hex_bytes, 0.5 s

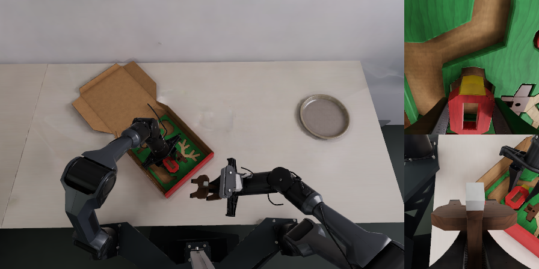R 27 772 134, -79 61 3, 6 4 100, 10. L -126 921 260, 20 95 -22, 72 1 69, 40. Camera 956, 0 93 37, 100 0 0

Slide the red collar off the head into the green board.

81F7FF7F880B8107F3FFF8267F08608028017EBFFF
